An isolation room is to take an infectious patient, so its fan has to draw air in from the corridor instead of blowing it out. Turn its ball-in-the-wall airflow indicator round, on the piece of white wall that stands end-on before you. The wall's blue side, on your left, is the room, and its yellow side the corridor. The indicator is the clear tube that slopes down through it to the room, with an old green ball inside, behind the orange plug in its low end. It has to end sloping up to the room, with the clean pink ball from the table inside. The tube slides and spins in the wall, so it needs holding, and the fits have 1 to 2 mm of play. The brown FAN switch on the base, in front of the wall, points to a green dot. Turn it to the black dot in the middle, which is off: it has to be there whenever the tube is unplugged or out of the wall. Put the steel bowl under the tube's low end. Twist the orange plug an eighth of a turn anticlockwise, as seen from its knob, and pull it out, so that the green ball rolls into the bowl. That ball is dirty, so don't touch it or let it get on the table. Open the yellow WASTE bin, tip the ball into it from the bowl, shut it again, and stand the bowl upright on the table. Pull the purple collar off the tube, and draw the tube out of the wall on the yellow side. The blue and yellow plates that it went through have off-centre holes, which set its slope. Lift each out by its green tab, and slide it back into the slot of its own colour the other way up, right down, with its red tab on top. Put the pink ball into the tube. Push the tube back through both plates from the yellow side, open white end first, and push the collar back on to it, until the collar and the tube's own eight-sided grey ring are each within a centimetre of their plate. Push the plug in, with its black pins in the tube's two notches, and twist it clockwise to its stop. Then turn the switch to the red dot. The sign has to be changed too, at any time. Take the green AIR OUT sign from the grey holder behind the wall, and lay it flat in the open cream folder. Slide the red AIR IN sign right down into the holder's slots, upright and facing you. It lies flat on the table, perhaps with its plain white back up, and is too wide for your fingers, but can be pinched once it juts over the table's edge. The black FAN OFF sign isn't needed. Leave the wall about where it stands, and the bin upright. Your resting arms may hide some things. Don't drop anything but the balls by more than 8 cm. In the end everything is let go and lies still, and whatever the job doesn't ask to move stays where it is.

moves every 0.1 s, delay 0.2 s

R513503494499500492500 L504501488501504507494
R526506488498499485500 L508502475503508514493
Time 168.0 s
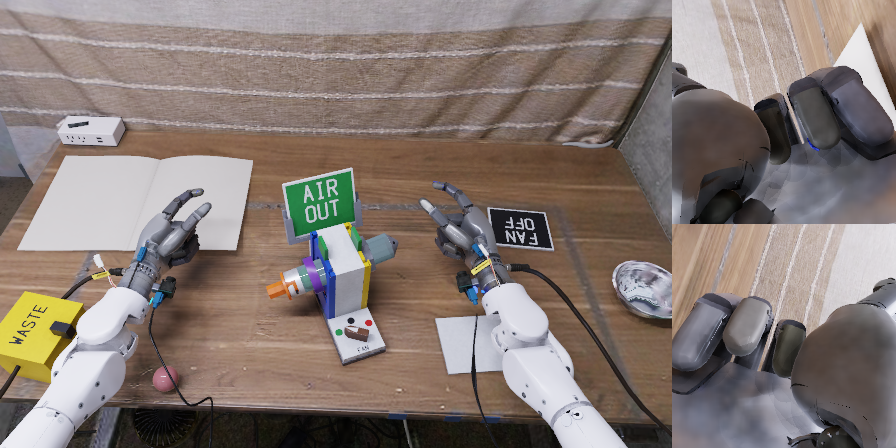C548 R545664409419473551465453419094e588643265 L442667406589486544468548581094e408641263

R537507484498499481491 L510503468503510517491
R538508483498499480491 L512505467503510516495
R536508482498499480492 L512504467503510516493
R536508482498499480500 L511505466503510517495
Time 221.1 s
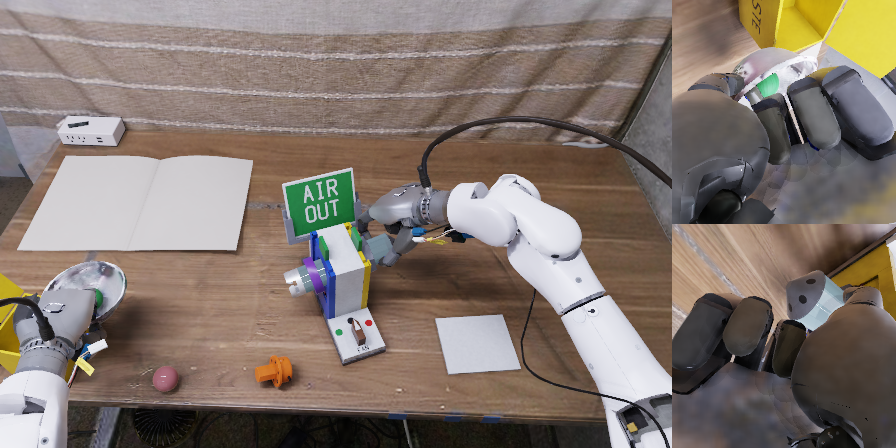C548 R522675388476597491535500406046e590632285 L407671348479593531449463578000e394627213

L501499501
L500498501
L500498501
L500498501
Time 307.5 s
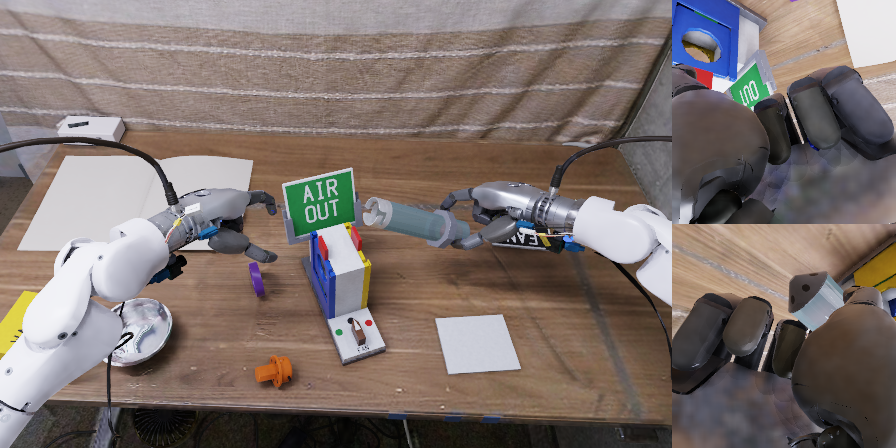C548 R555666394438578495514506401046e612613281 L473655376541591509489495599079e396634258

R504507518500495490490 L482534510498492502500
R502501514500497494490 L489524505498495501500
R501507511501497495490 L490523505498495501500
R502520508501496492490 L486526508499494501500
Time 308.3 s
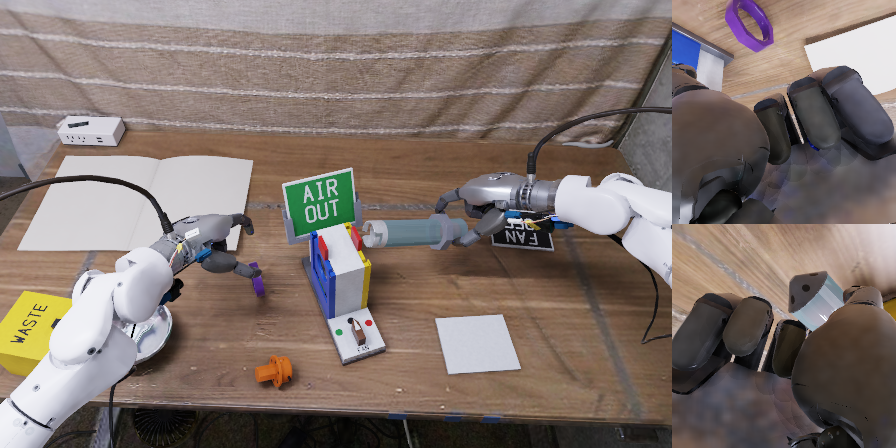C548 R557677401457590490528502404046e603611295 L462675382537592512473498596079e400637256

R501518500499498496490 L491516506499496501500
R500514500500499497490 L493512505
R500511501 L494509504500498500500
R501510501500500498490 L495507504
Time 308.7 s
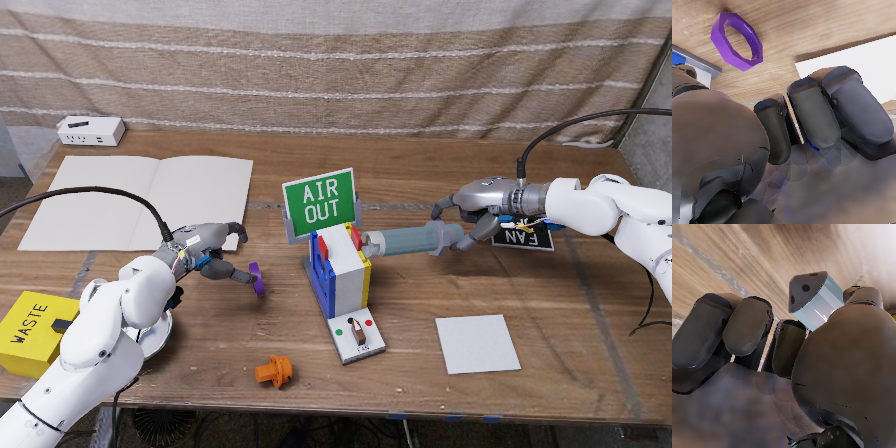C548 R557682401462592489531501405046e600611298 L459680383536593512469500595079e401638256

R501510500 L496506503500498500500
R501508500500499498490 L496507502
R501508500 L497507502500498501500
R501508500500499498490 L496507503
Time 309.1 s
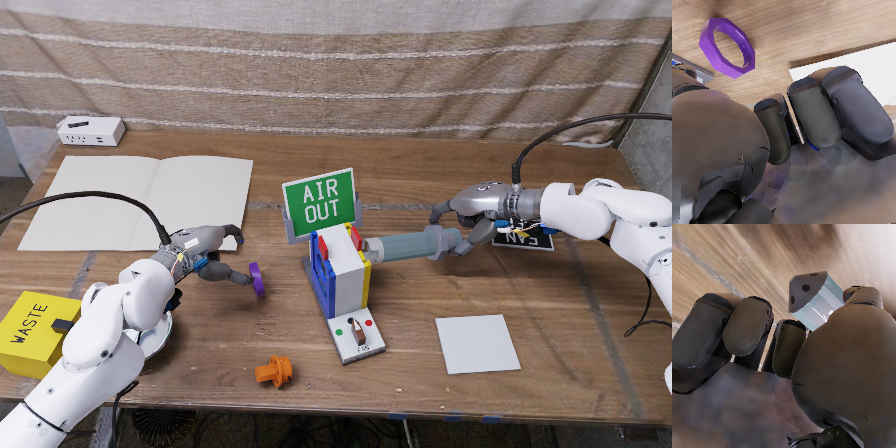C548 R557685401464593489532501405046e599611299 L458683384536593513467500594079e402639256

R501506500 L498504502
R501502501 L498501502
hold
R502501500
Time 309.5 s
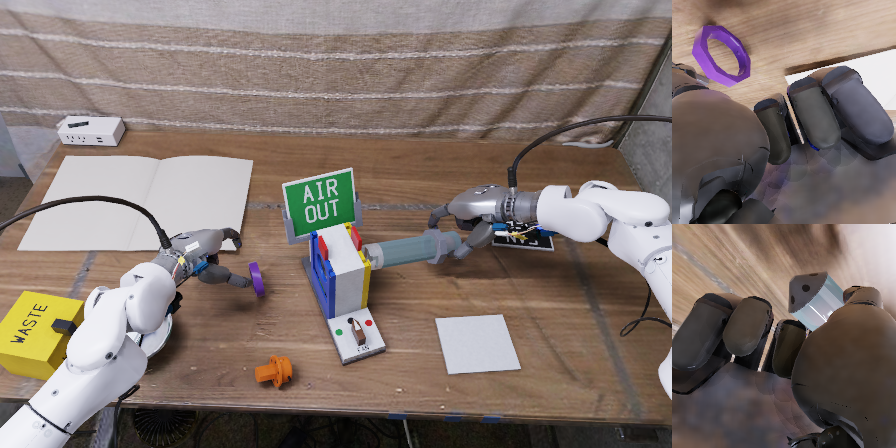C548 R557687401465593489533501406046e598611300 L457684385535593513466500594079e402639256

R501502500
R501502500
R502502500
hold
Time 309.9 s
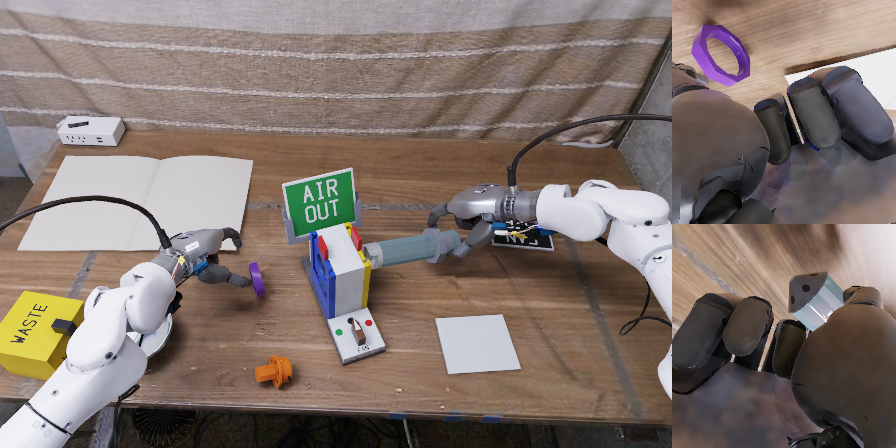C548 R557687401465593489532500405046e598611299 L457684385535593513466499594079e402639256

hold
R496502498
R492502496
R489500494
R491498495
R492498496
R496498498
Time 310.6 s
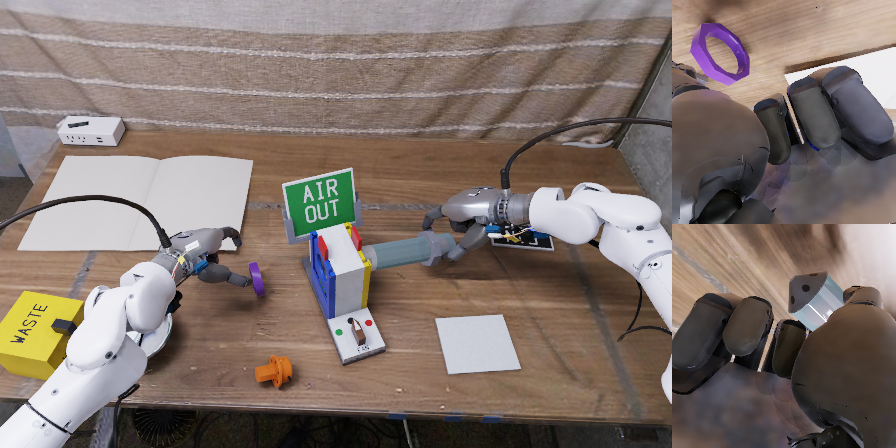C548 R553687400465593488532500405046e599613297 L457684385535593513466499594079e402639257

R496498498
R496498498
R494498498
R494498497
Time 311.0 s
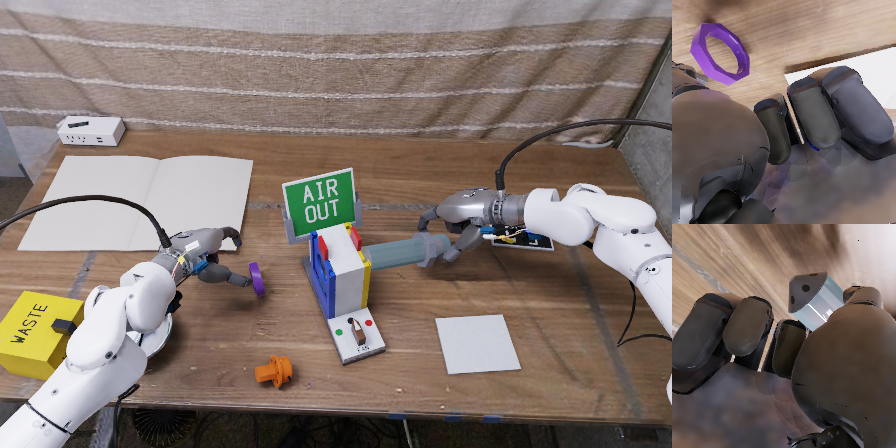C548 R551687399465593488533500405046e600614296 L457684385535593513466499594079e402639257

R497498498
hold
hold
R501498501
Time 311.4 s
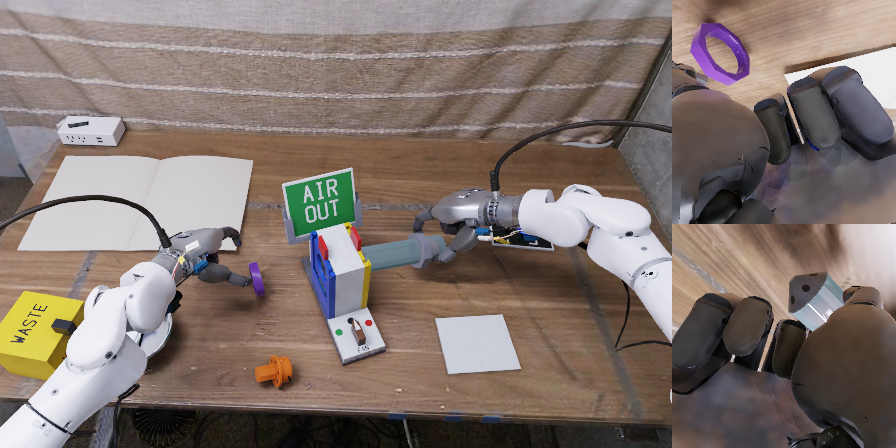C548 R549687398465593488533500406046e600614295 L457684385535593513466499594079e402639257

hold
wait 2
R491498497
R483497495
R477496493500499499490
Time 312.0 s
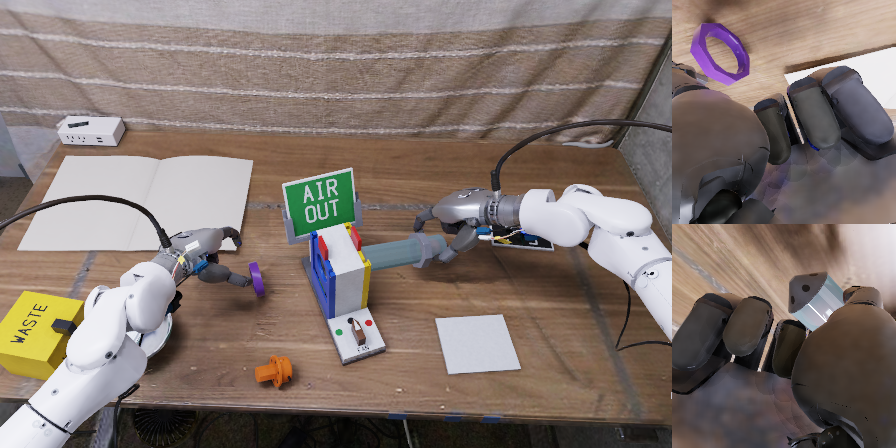C548 R549686398466593488532500405046e601615294 L457684385535593513466499594079e402639257

R478496493
R482496495
R486498495
R490499496
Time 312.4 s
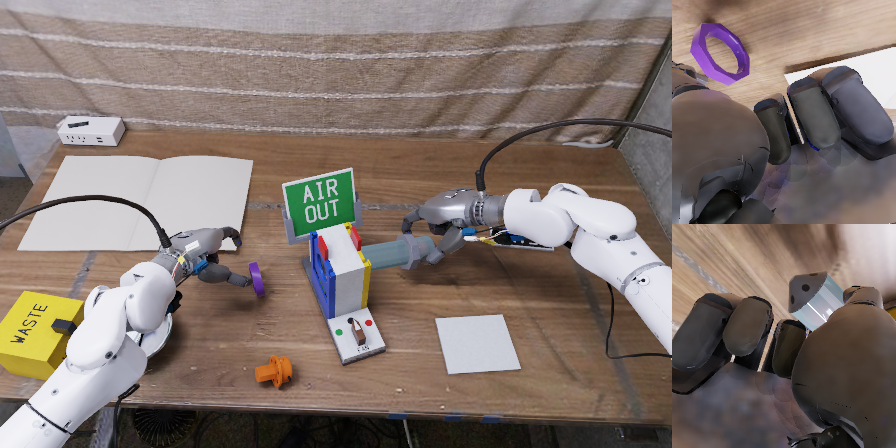C548 R541685396467594488533500405046e602616292 L457684385535593513466499594079e402639257

R490498497
R493499498
R494499498
R493499498
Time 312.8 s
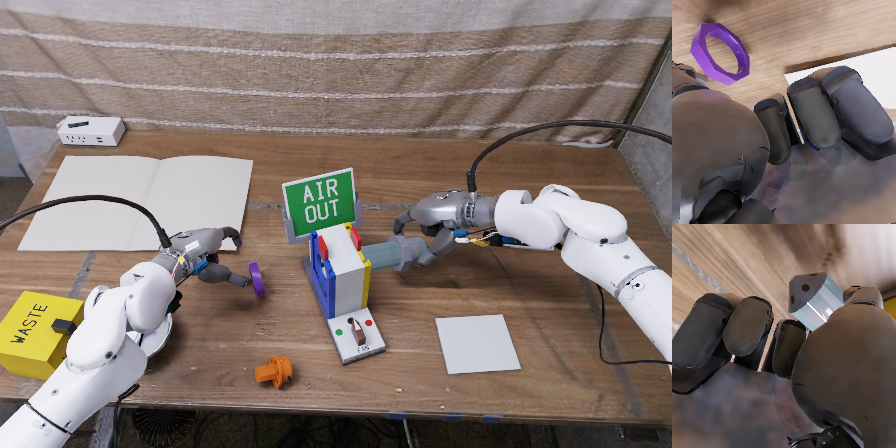C548 R539684395467594488533500406046e602617291 L457684385535593513466499594079e402639257

R491499497
R492499497
R494499498
R497500499
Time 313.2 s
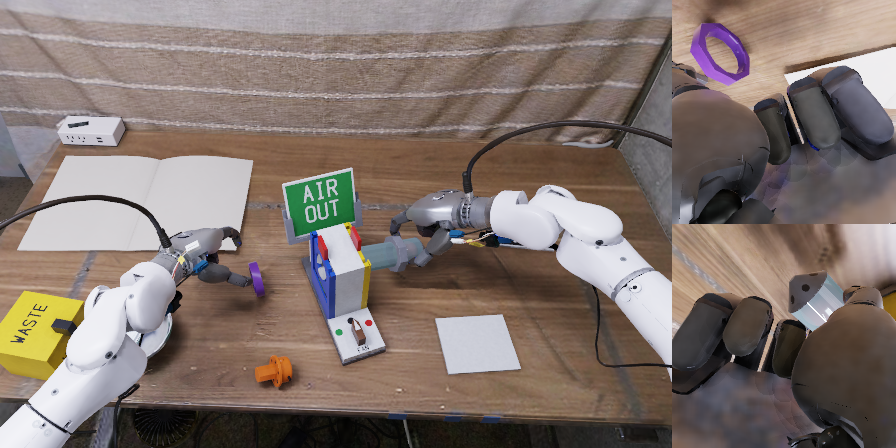C548 R536684394467594488533500405046e602618290 L457684385535593513466499594079e402639257

hold
hold
R489498496 L505513499
R480497493 L509523499499501499500
R478496493 L511525497
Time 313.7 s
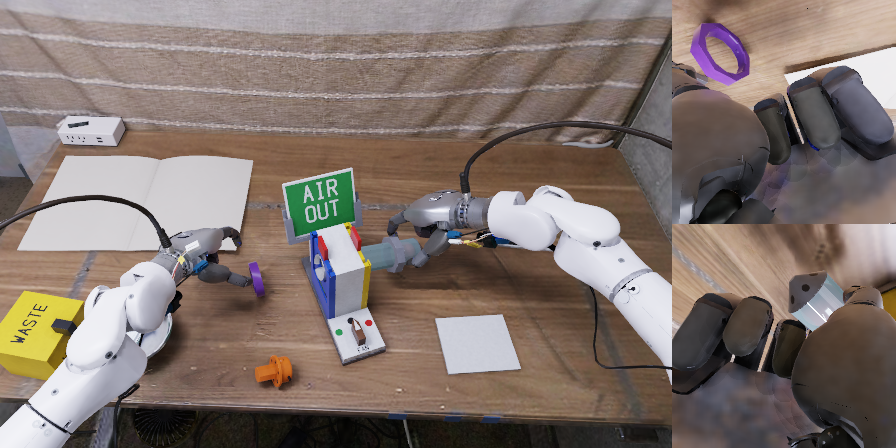C548 R535683393467594488532499405046e602618290 L457686385535593514466499594079e403640257

R479497493 L508520499
R482497494 L507515501
R483497494 L507514500
R485498494 L506512500
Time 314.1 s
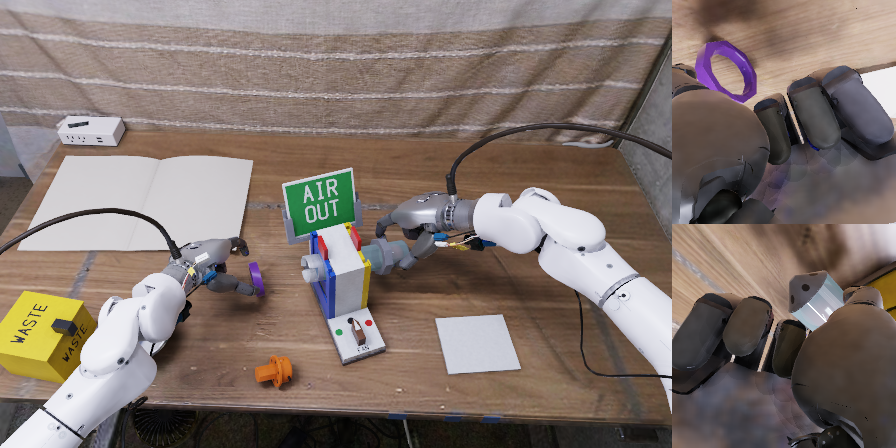C548 R528682390467594488532500405046e602620289 L460694385536593512467500594079e405641257

R489499496 L505509500
R491499497 L503505500500500500460
R491499497 L502502500500500500460
R491499497 L502501500500500500460
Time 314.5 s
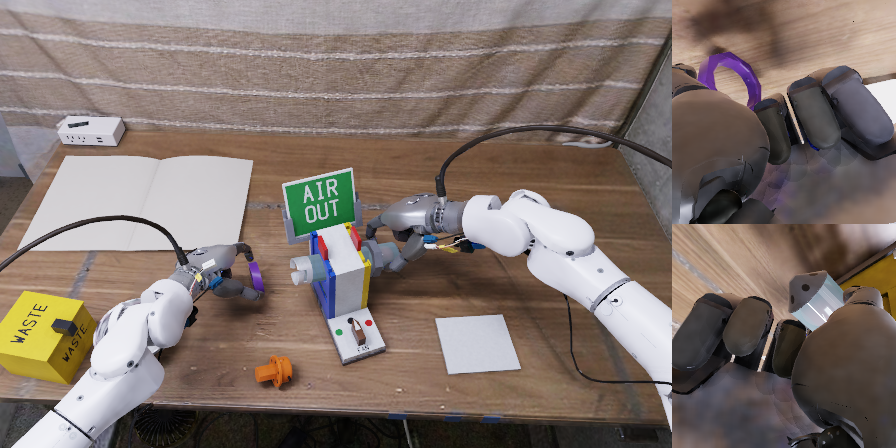C548 R525682389467594488532500405046e601621288 L461696386536593512467500594063e406642258

R491499497 L502501499500500500460
R492499498 L502501499500500500460
R495499499
R497500499
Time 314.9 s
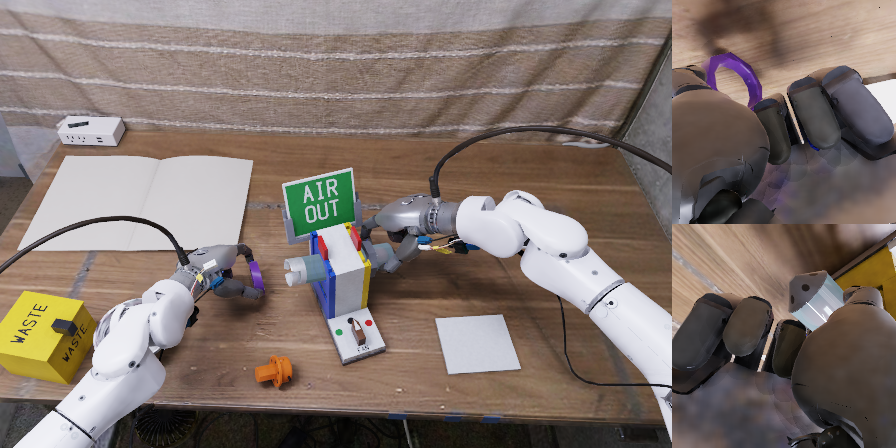C548 R522681388467594488532500405046e601621288 L461696386536593513467500594063e407642258

hold
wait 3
L501483497499500501490
L503466495499500503490
L510457489499500508490
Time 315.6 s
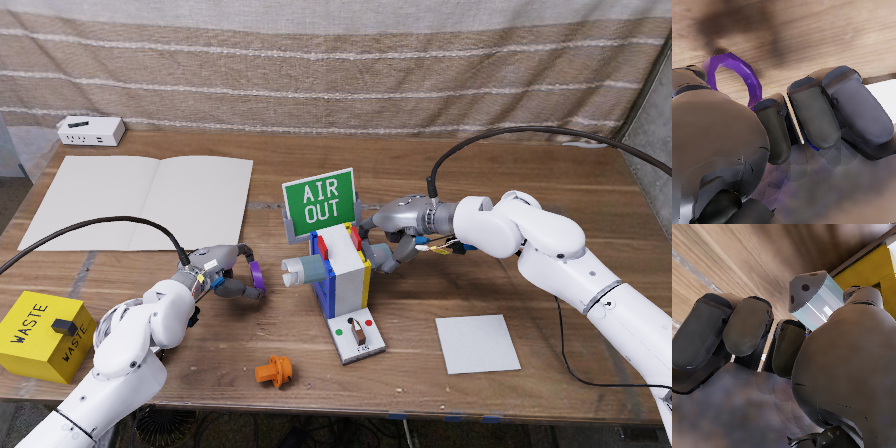C548 R522681388467594488533500405046e601621288 L462696385535593511466502594063e406642258

L516458482497500513490
L524461476495501515490
L526461476496501515490
L526462476496501514490
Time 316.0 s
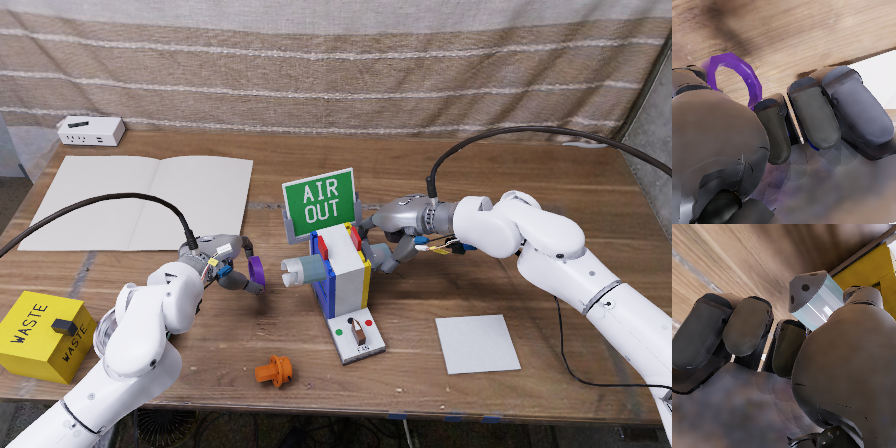C548 R521681388467594488533500406046e601621288 L466679376515599505464501593063e406639265

L526463476495501514490
L518476487498501508490
L511489498
hold
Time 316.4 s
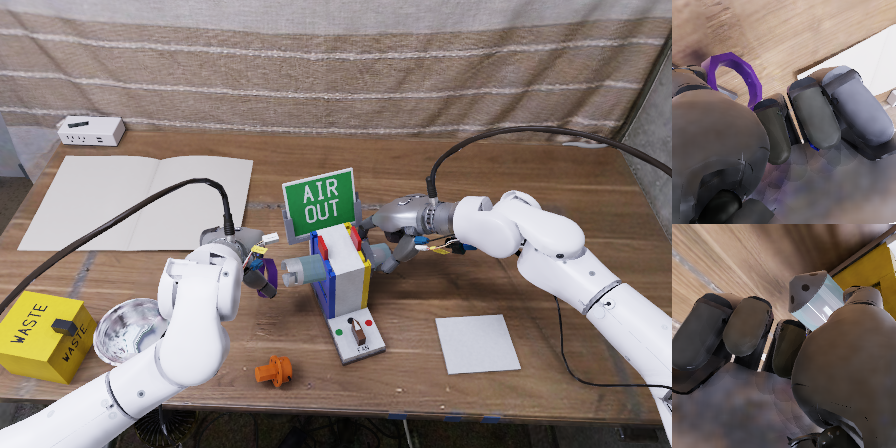C548 R521681388467594488533500406046e601622288 L473669369501600500465500594063e408637274

Le498496504
L499498502e498496504
L499498502
hold
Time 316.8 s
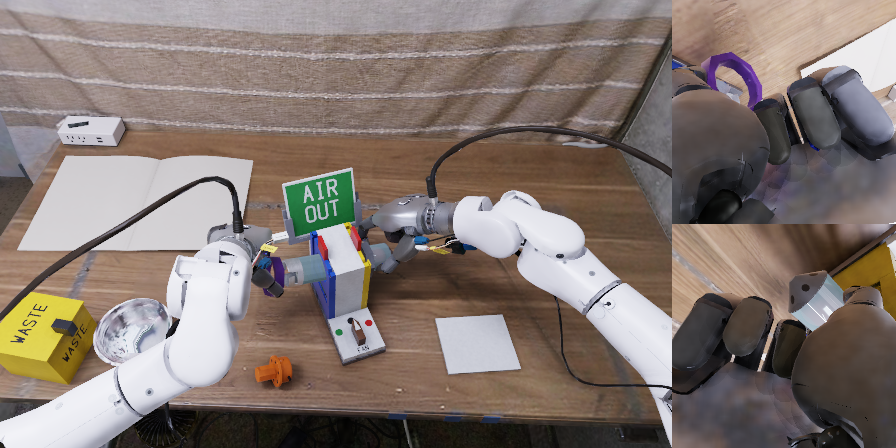C548 R521681388467594488533500406046e601622288 L473669369500600500465500594063e409636277

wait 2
L504500502
L509501503499499500490
L511502503
L511502503
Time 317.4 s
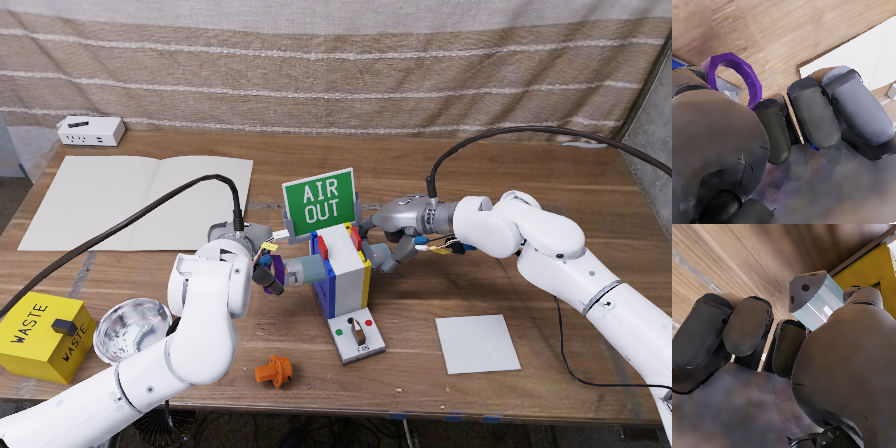C548 R521681388467594488533500406046e601622288 L475669370500600500464500593063e410636278

L506503501
L503505500
L500506500
L501507499e497498501
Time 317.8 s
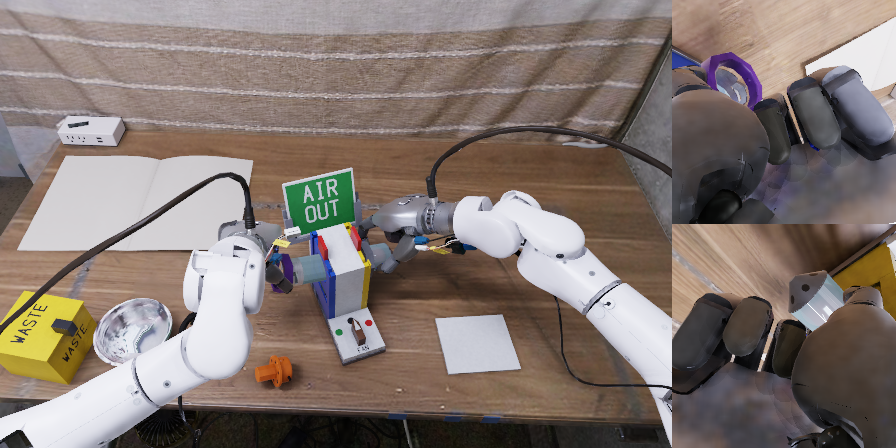C548 R521681388467594488533500406046e601622288 L477669371500600500464500593063e412636279

L501506498501500494490e492500492
L501504500504500489490
L499504499504500486490
L499504498504500486490
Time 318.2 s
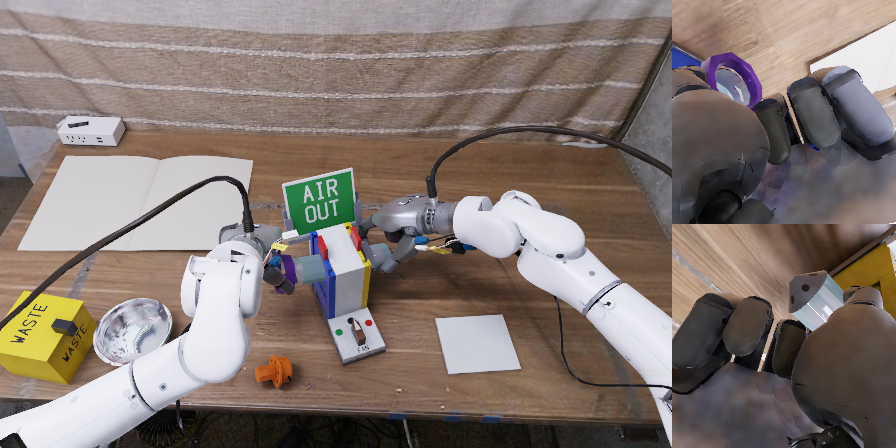C548 R521681388467594488533500406045e601622288 L478671371508600503465500593063e410637276

L500502500503499492490
L503502501
L504501502
L502501501
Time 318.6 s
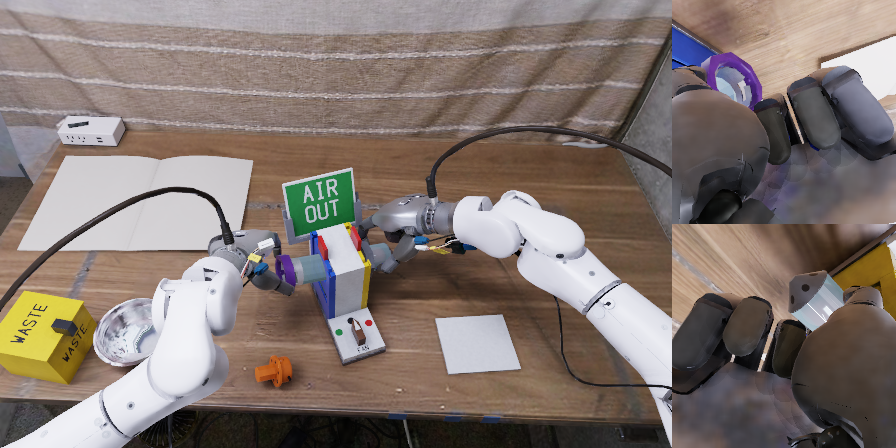C548 R521681388467594488533500406045e601622288 L479672372520598507464501593063e408639269

hold
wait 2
L510502503
L518503506
L515502505
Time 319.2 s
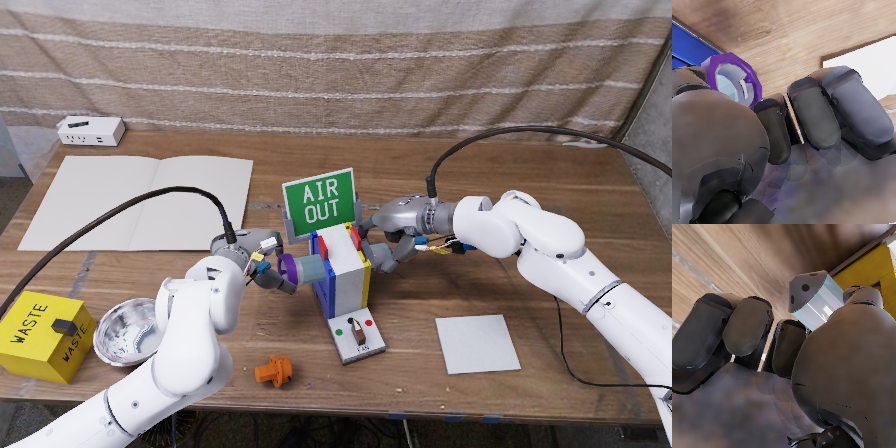C548 R521681388467594488533500405045e601622288 L480672372520598507464501593063e410640270

L513502504
L513502504
L513502504
L511502504
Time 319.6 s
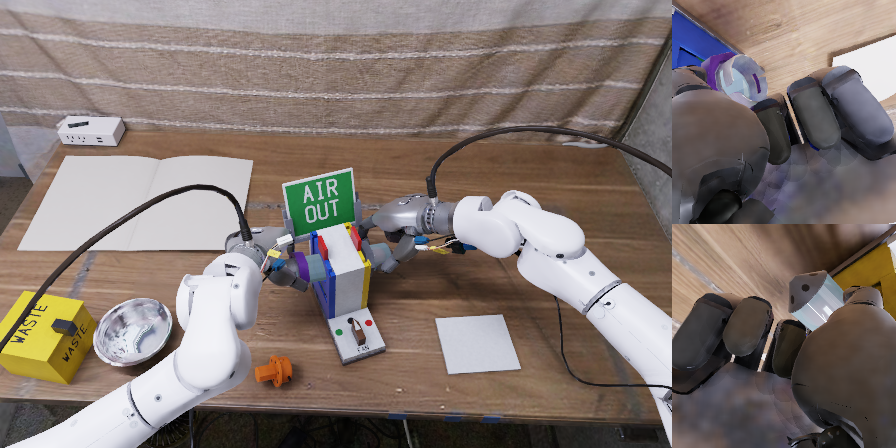C548 R521681388467594488533500405045e601622288 L485673374520598507464501593063e414641273

L507501502
L507501502
L507501502
L508501502e510504500
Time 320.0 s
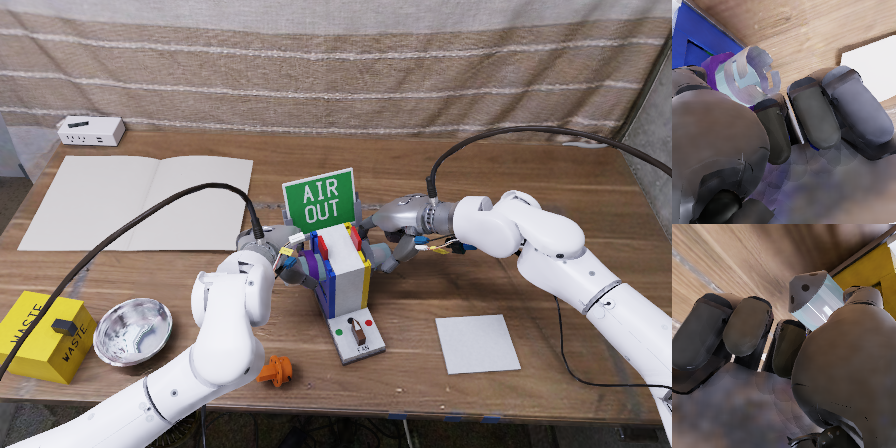C548 R521681388467594488533500405045e601622288 L489674376520598507464501593063e417641275

L508501502e511504500
L505501502
L502500501500500500516
L501500500500500500516
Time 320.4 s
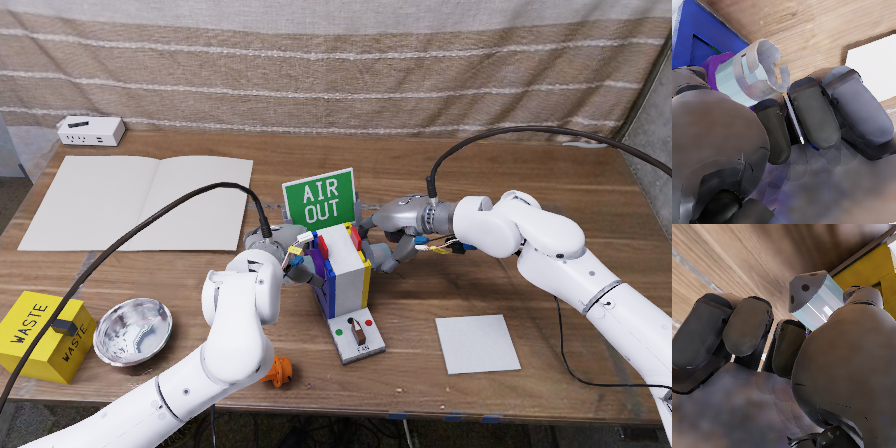C548 R521681388467594488533500405045e601622288 L491674376520598507464501593063e419642275

L502500500500500500514
hold
hold
hold
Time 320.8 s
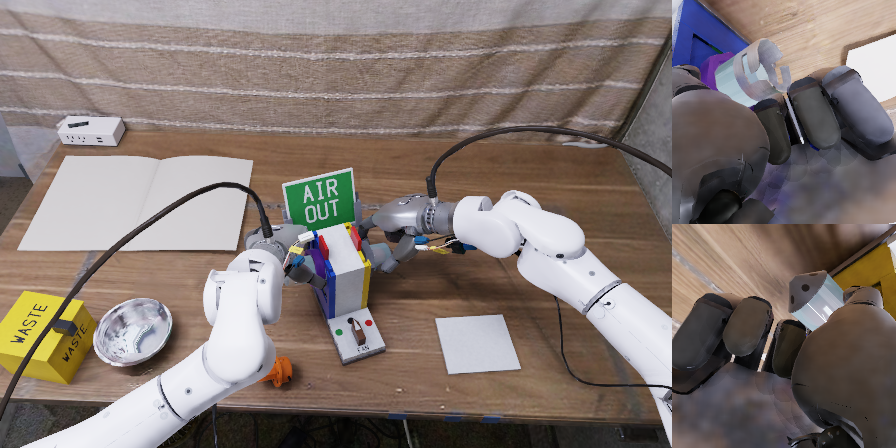C548 R521681388467594488533500405045e601622288 L491674377520598507464501593072e420642275

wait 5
L496493498500500500511
L491487496500500500511
L484472495500500500506
L479461495
L479464487498498497481
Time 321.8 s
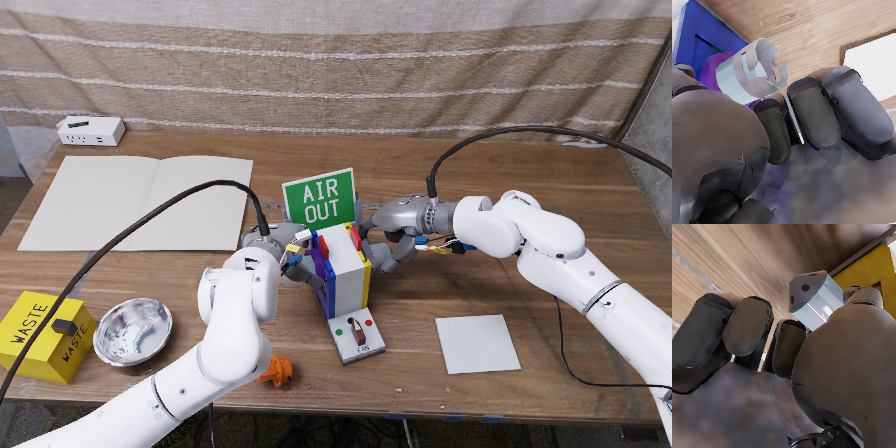C548 R521681388467594488533500405045e601622288 L487668374520598505464503593082e416640276

L480476477494497495481
L482487473492496495492
L482496473492496495488
L482503470491496494486
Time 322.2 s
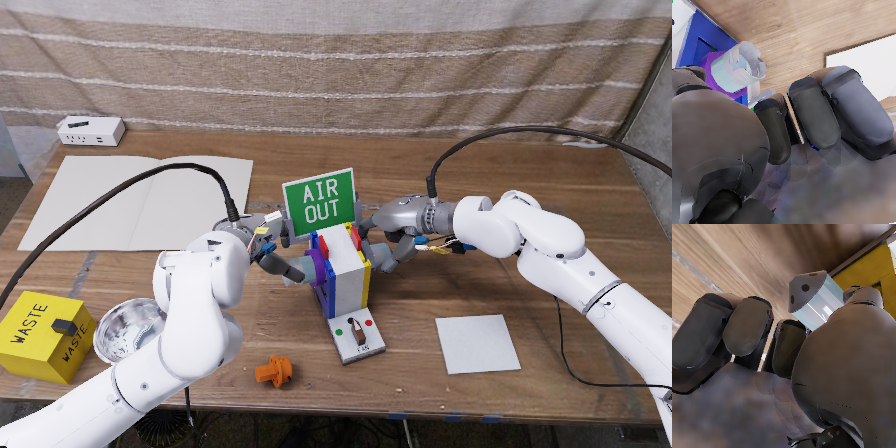C548 R521681388467594488533500405045e601622288 L480659365526597498461512591061e409637274

L483507471491496495494
L485516476493496496500
L487525479494497496500e493508470
L487528479493497496500e495509468
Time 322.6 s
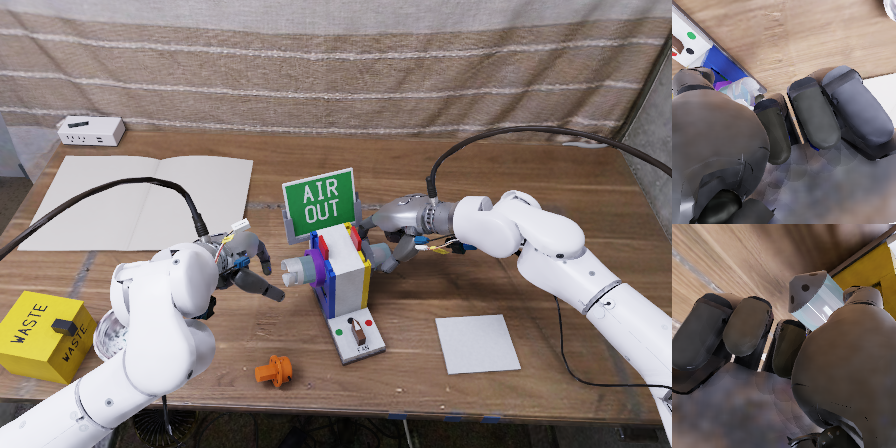C548 R521681388467594488533500405045e601622288 L476662356532594490458523588050e405637269

L487530480494497497500
L488530483495497497500
L489530483495498498500
L491520489496498499500
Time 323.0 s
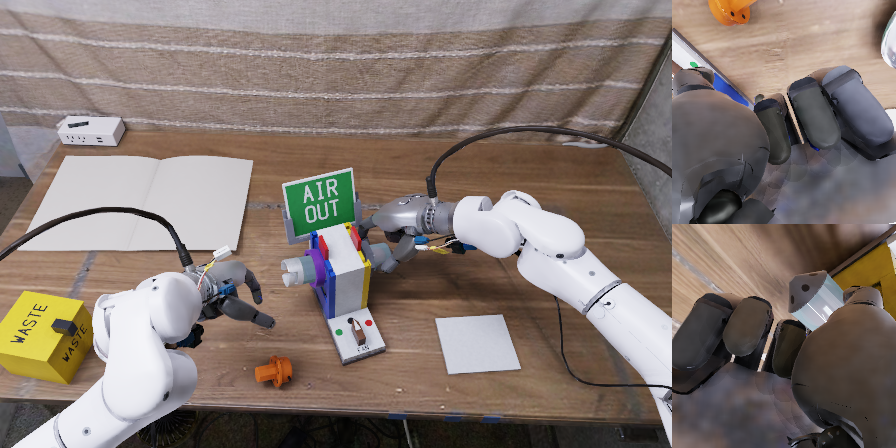C548 R521681388467594488533500405045e601622288 L472674348538591484457533584050e403640258

L493516491497498499500
L494515492498498499500
L495516491497499499500
L495513492
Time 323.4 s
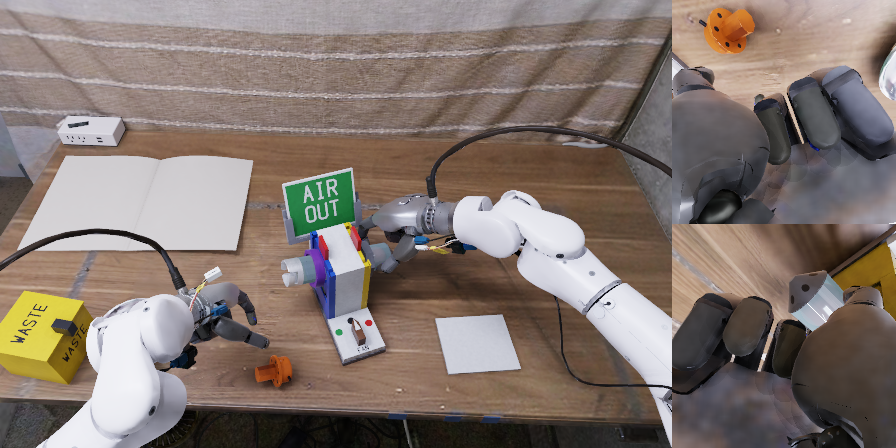C548 R521681388467594488533500405045e601622288 L470680345540590482456536582050e403641252

L495510495498499499500
L496509496
L497508496
L497508496499499499500
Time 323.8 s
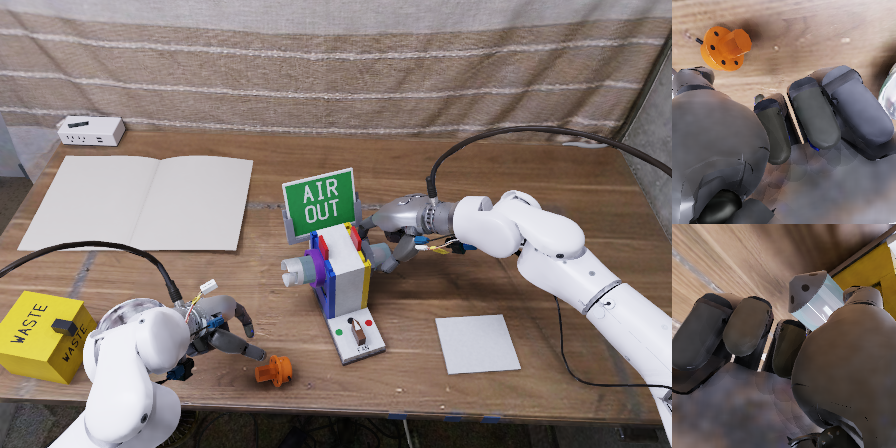C548 R521681388467594488533500405045e601622288 L468684343541589479456539581050e403641248

L497508495
L496506496
L498504498
L499502499e504503498
